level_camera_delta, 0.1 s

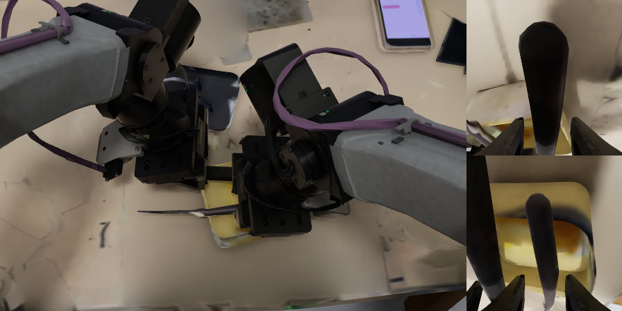R 12 637 284, -38 91 15, 10 20 -97, 28. L -41 638 330, 33 94 -2, 2 1 100, 32. Camera 695, 0 88 48, 100 0 0

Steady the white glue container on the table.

R507468498500500501501 L494467501500499499499
